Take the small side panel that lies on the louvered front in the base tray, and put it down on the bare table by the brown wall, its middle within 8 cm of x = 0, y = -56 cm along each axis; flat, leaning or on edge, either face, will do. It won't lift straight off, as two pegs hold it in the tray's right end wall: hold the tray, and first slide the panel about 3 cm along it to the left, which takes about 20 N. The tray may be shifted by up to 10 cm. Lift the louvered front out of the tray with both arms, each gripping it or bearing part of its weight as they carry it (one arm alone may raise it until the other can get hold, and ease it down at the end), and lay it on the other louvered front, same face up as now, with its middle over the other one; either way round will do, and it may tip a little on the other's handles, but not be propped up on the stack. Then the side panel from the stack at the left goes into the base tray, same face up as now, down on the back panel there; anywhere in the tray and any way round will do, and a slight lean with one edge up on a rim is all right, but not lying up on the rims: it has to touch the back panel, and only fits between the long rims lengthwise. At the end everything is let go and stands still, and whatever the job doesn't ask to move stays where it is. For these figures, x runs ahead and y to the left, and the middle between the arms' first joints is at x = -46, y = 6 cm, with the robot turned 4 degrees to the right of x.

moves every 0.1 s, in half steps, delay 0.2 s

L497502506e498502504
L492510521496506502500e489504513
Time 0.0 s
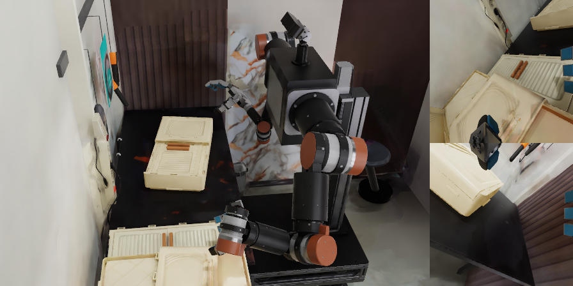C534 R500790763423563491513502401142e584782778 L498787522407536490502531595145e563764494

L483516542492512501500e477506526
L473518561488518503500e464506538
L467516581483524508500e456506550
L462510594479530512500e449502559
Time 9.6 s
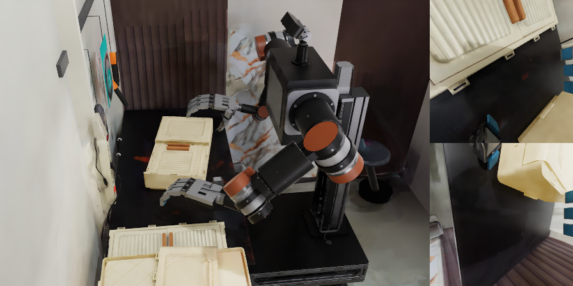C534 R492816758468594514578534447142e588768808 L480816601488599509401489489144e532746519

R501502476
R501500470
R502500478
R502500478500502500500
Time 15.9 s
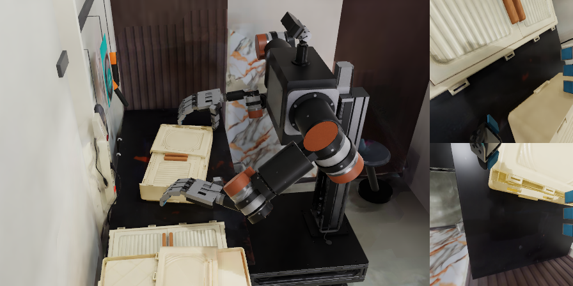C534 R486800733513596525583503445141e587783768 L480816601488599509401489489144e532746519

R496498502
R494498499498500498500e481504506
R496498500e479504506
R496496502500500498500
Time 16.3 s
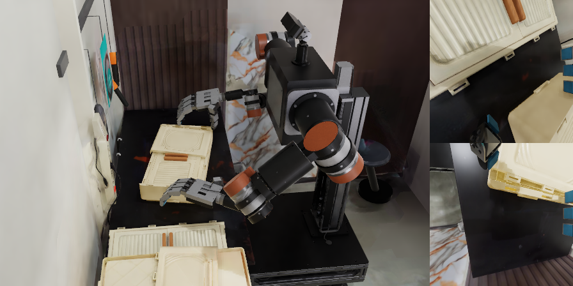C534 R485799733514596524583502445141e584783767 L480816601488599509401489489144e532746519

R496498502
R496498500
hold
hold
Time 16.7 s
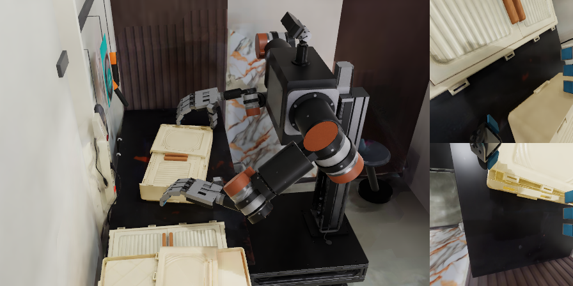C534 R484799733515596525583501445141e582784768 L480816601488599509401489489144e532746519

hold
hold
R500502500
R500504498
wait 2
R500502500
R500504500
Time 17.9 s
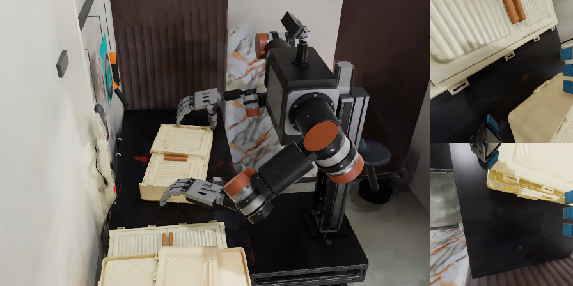C534 R484800733515596524583501445141e582784768 L480816601488599509401489489144e532746519

hold
R500502500
R500504500
R500504500
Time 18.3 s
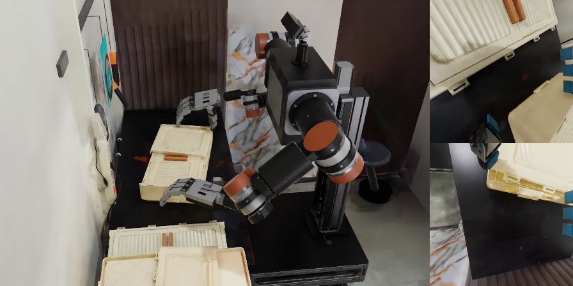C534 R484801733515596524583501445141e581784769 L480816601488599509401489489144e532746519

R500504500
hold
R500504500
R500504500
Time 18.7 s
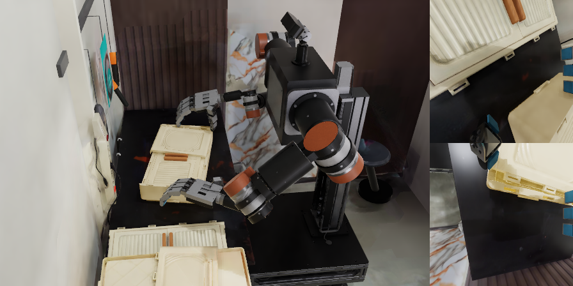C534 R484801733515596524583501445141e582784770 L480816601488599509401489489144e532746519

R500504502
R500504502
R500504500
R500500500
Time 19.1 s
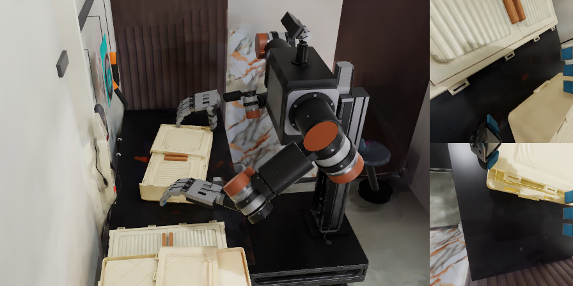C534 R484802733515596524583501445141e582784770 L480816601488599509401489489144e532746519

hold
R500500500
hold
R500500496
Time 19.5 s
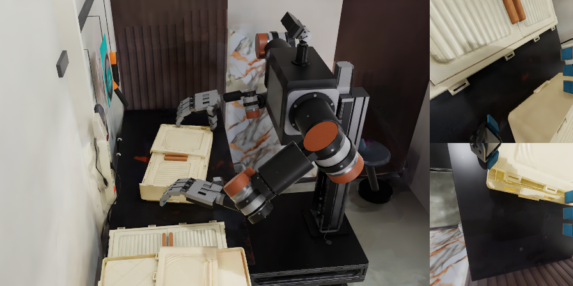C534 R484802733515596524583501445141e582784770 L480816601488599509401489489144e532746519

R501502494
R499504494
R498502496
R500502496
R501502494
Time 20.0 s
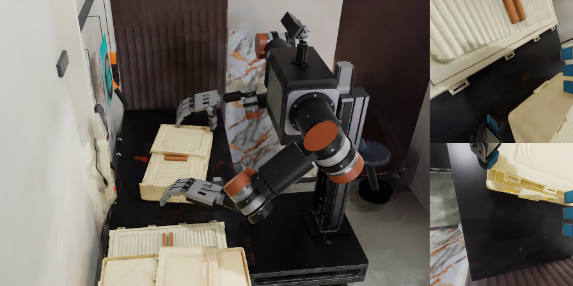C534 R484802732515596525583501445140e581784769 L480816601488599509401489489144e532746519

R501502494
R501504492
R501504492
R501502492
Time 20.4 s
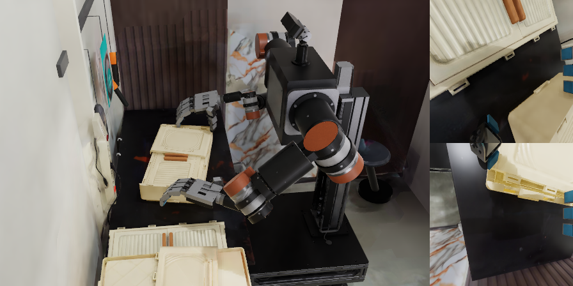C534 R484802732515596526583502444140e581784769 L480816601488599509401489489144e532746519

R500500500500500500500
hold
R500500498
R502498500
R502498502
hold
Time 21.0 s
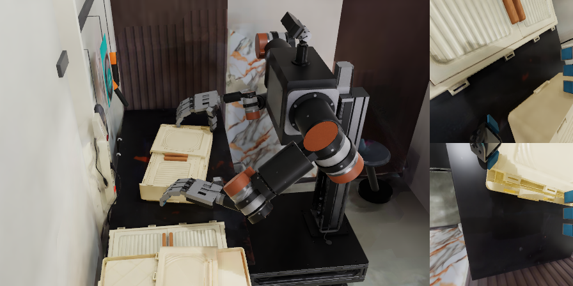C534 R484802732515596525583502444140e581784769 L480816601488599509401489489144e532746519

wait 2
R500500498
R500500496
R498500496
R498500496
R500500496
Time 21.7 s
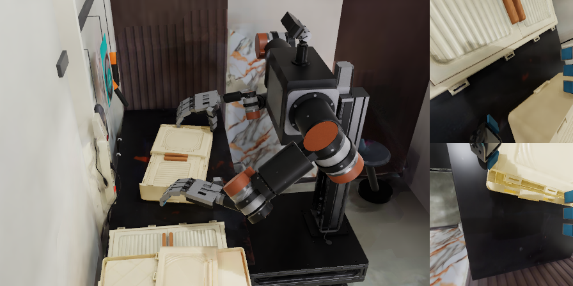C534 R484802732515596525583502444140e581784769 L480816601488599509401489489144e532746519

R500500496
R499500494
R499500494
R501502494
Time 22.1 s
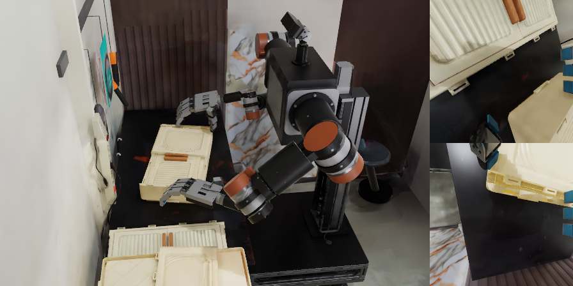C534 R484802731515595526583502444140e581784768 L480816601488599509401489489144e532746519

R500500500
R500500500
hold
hold
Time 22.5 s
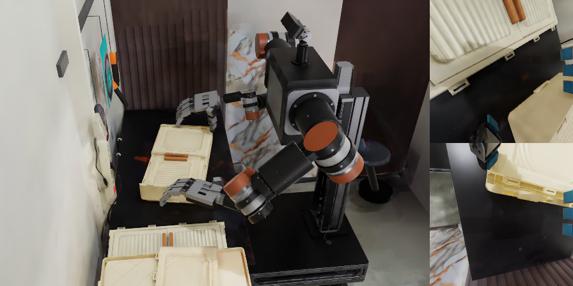C534 R483802731515596526583502444140e581784768 L480816601488599509401489489144e532746519

hold
R500494500
R500488500
R490472481503494512500
R480456462504486523500
R482470466504488521500
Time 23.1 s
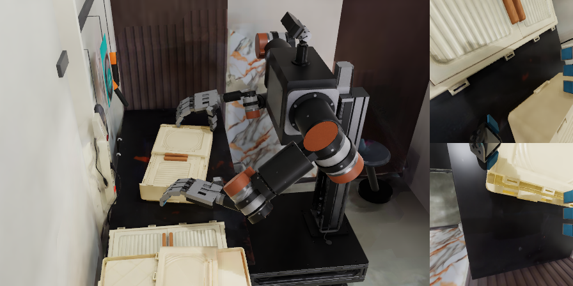C534 R483799730511596526584505446140e580784768 L480816601488599509401489489144e532746519

R487488474504492517500
R488494479505492513500
R488494481503492510500
R488496481503492512500
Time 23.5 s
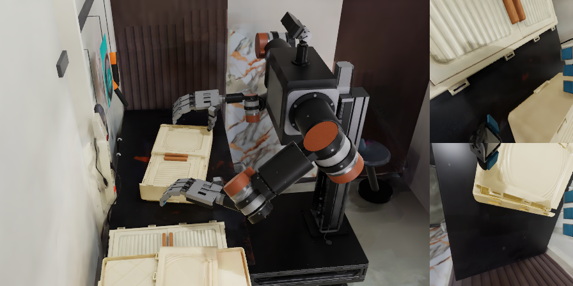C534 R479794723496596529586518453140e578784771 L480816601488599509401489489144e532746519

R488498479502492514500
R488500479504492515500
R488500481505492513500
R490500483503494510500
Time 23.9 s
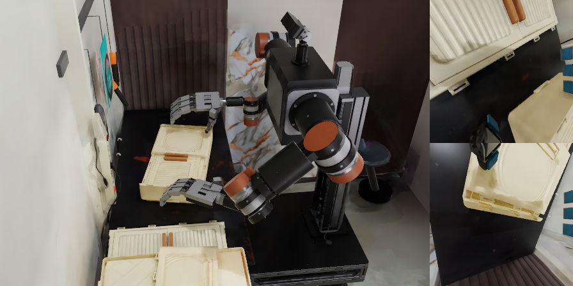C534 R477794718485594530587527459141e576784774 L480816601488599509401489489144e532746519

R492500485501494510500
R491500487503494508500
R491500489503496508500
R493500487501496508500
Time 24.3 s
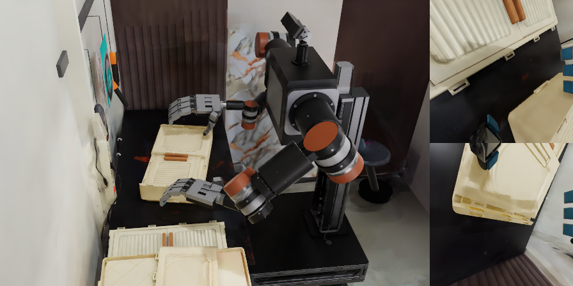C534 R475794715476592531586534463141e573784776 L480816601488599509401489489144e532746519

R493500489501496506500
R495500491502496504500
R497500492502496504500
R497500492501498506500
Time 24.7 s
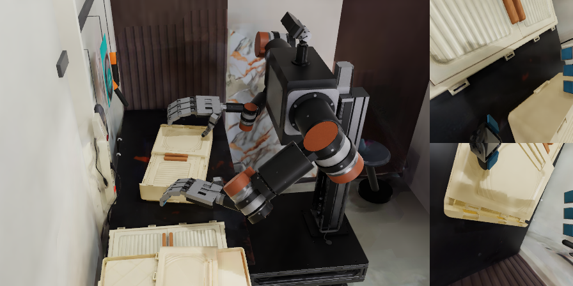C534 R473794713471591530586539466141e571784777 L480816601488599509401489489144e532746519

R495500493
R495500493502498504500
R497500494
R496500496502498504500
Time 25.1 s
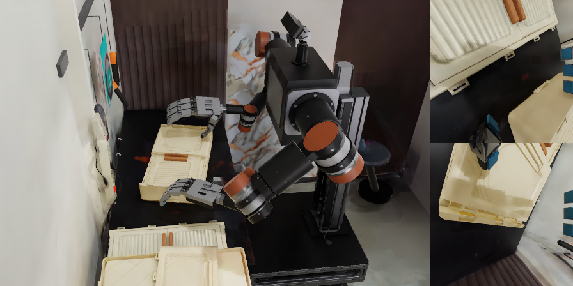C534 R473794711468590531585541467141e569784778 L480816601488599509401489489144e532746519

R497498494
R496500496500498502500
R498500496500496502500
R498500496502498504500
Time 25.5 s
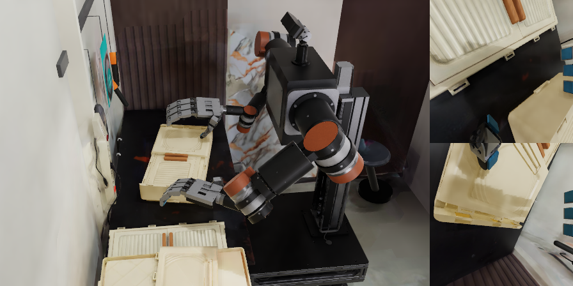C534 R472794710466589530584544469141e568784778 L480816601488599509401489489144e532746519

R498500496
R496500496500498502500
R497498494
R498500496502498502500
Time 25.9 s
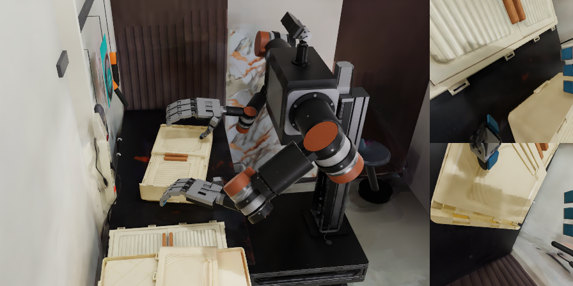C534 R471794709463588530584545470141e567783779 L480816601488599509401489489144e532746519

R498500496
R496500496502498504500
R496500496
hold
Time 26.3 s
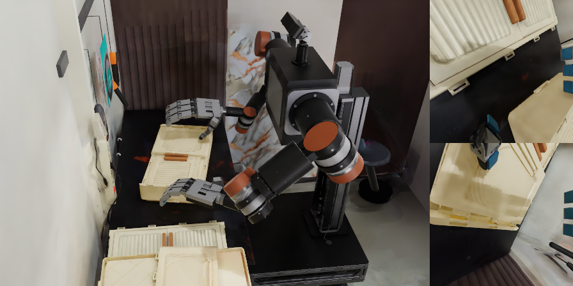C534 R471794708461587530583547472141e566783779 L480816601488599509401489489144e532746519

hold
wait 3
R500502498
R500504498
R500504500
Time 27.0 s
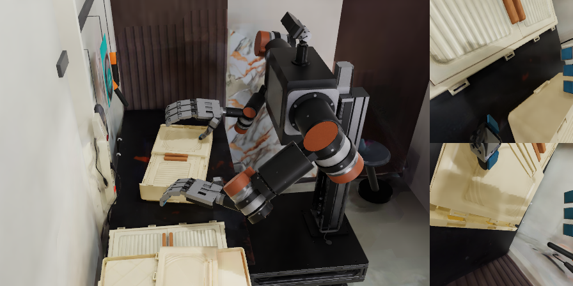C534 R471794708460587530583548472141e565783779 L480816601488599509401489489144e532746519

R500504500
R500504500
R500506500
R500506500
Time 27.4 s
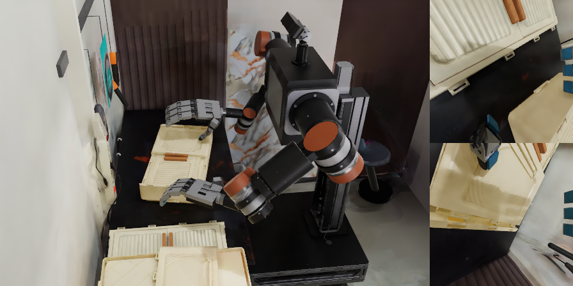C534 R471795708460587530583548472141e565783779 L480816601488599509401489489144e532746519

R500504500
R500504500
R500506500
R500506500
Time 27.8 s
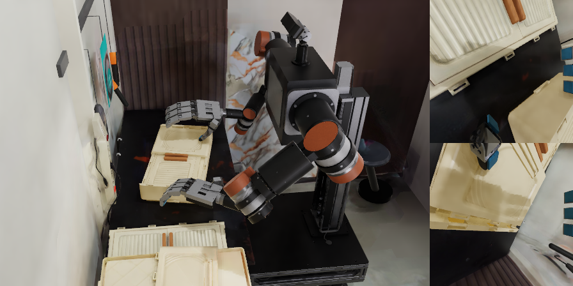C534 R471796708460587530583548472141e565783779 L480816601488599509401489489144e532746519

hold
R500502500
R500504500
R500504500
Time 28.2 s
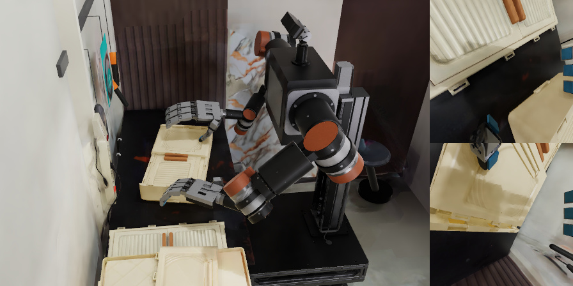C534 R471797708460587530583548472141e565783779 L480816601488599509401489489144e532746519

R500504500
R500504498
R500504498
hold
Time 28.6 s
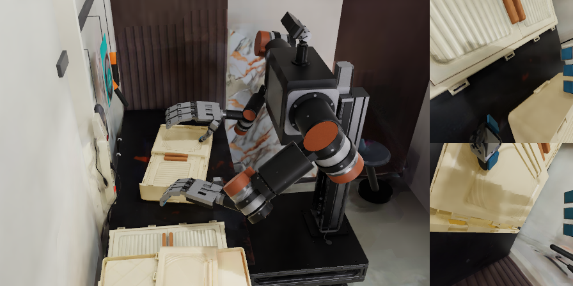C534 R471798708460587530583548472141e565783779 L480816601488599509401489489144e532746519

R500504500
R500504500
R500504500
R500504500
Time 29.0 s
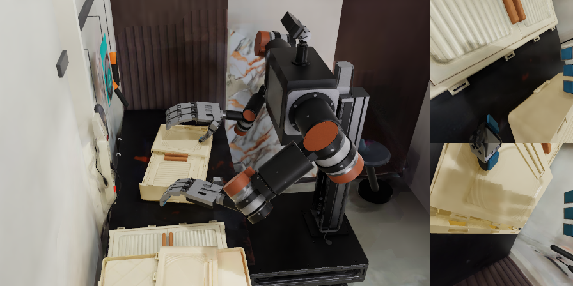C534 R471798708460587530583548472140e565783779 L480816601488599509401489489144e532746519

R500500500
hold
hold
hold
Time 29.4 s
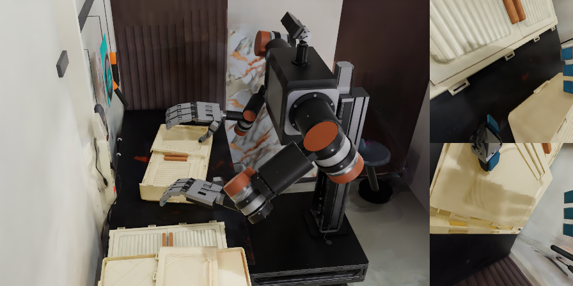C534 R471798708460587530583548472140e565783779 L480816601488599509401489489144e532746519

R500504500
R500506500
R504504500
R510502499
R512498499
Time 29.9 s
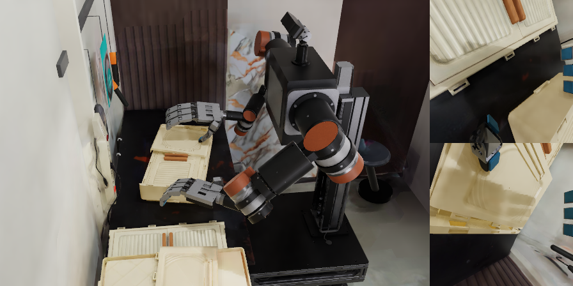C534 R471798708460587530583548472139e565783779 L480816601488599509401489489144e532746519

R510500497
R508502499
R508500499
R506500499
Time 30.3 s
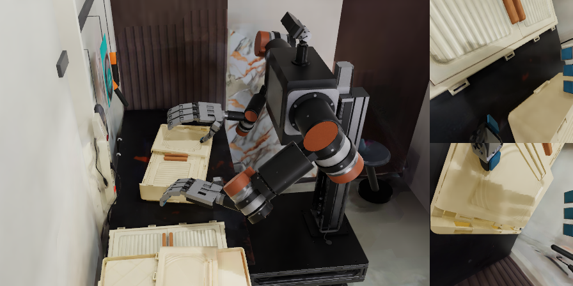C534 R473798708460587530583548472139e566783779 L480816601488599509401489489144e532746519

R506500499
R506500499
R506500499
R506500499
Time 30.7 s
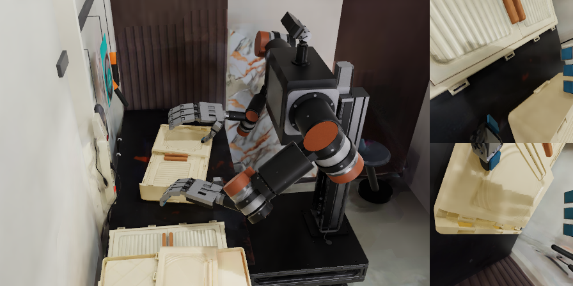C534 R474798707460587530583548472139e567783779 L480816601488599509401489489144e532746519

R506500499
R504502498
R504502498
R506500501
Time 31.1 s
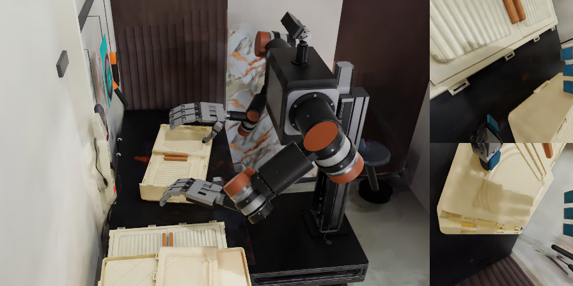C534 R475798707460587530583548472140e568783779 L480816601488599509401489489144e532746519

R506500501
R504500498
R504500498
R506500499
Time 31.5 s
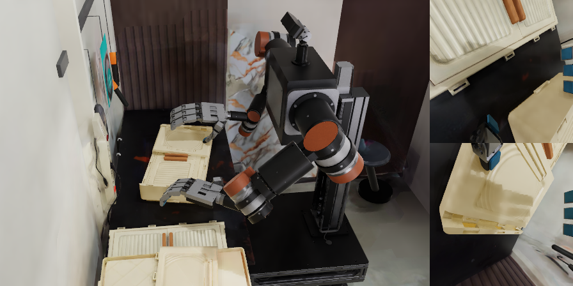C534 R476799707460587530583548472139e568783779 L480816601488599509401489489144e532746519

R504500498
hold
hold
hold
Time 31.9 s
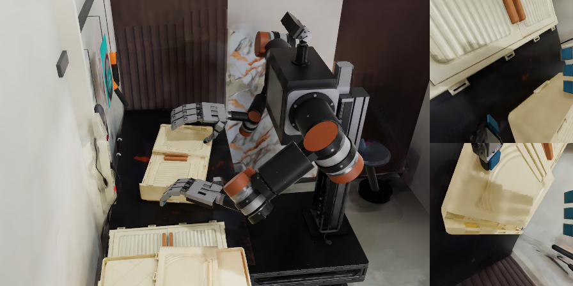C534 R477799707460587530583548472140e568783779 L480816601488599509401489489144e532746519

hold
R494492495
R487486491
R479490486
R478496484
R477496485
R479496488
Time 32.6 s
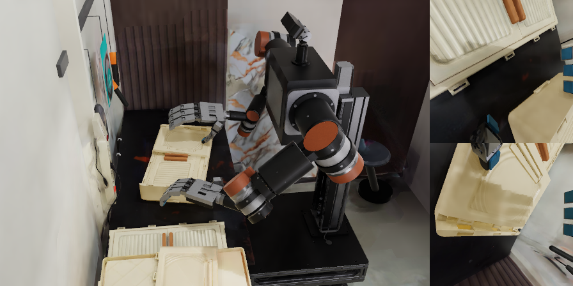C534 R474797704460587530583548472140e566784776 L480816601488599509401489489144e532746519

R481498488
R489500493
R494504497
R496508498
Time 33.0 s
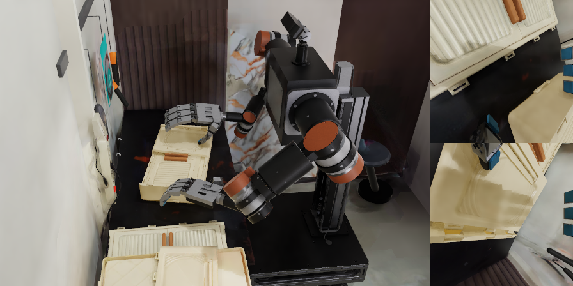C534 R470797702460587530583548472140e563784774 L480816601488599509401489489144e532746519

R498508498
R500506500
R500504500
R502506500
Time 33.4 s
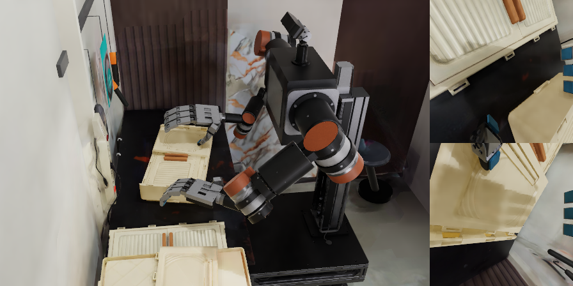C534 R470798701460587530583548472140e563784773 L480816601488599509401489489144e532746519

R506504501
R510502501
R512502501
R510502501
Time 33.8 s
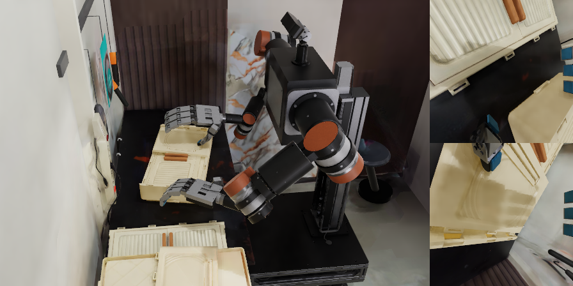C534 R471799702460587530583548472138e563784773 L480816601488599509401489489144e532746519

R508502501
R508502499
R508502499
R508502501
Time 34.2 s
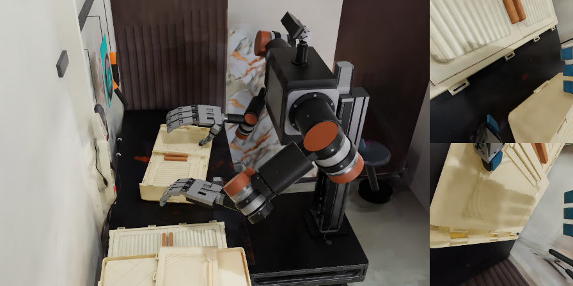C534 R473799702460587530583548472138e565784774 L480816601488599509401489489144e532746519

R508502501
R508502501
R506500501
R504500500
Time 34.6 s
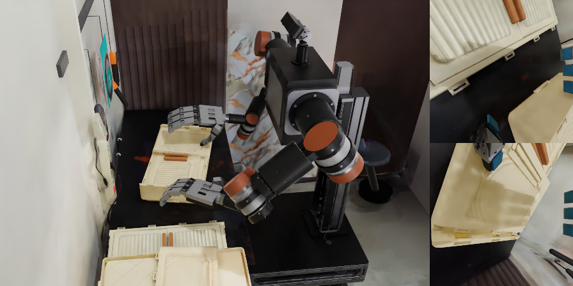C534 R474799702460587530583548472138e566784774 L480816601488599509401489489144e532746519

R504502500
R504502498
R504502498
R506500501
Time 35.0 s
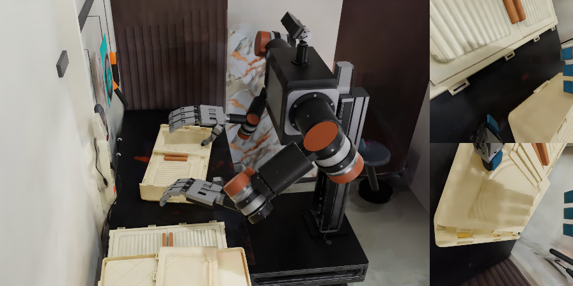C534 R475799702460587530583548472138e566784774 L480816601488599509401489489144e532746519

R506500501
R504502500
R504502500
R506502501
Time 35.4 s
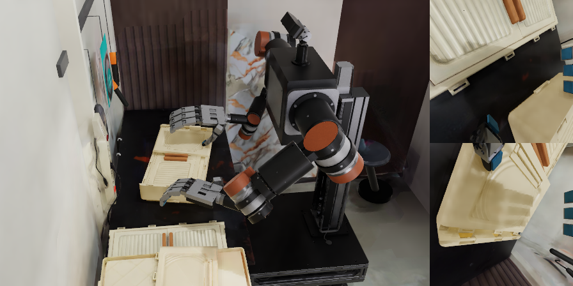C534 R476799702460587530583548472138e567784774 L480816601488599509401489489144e532746519

R506502501
hold
hold
hold
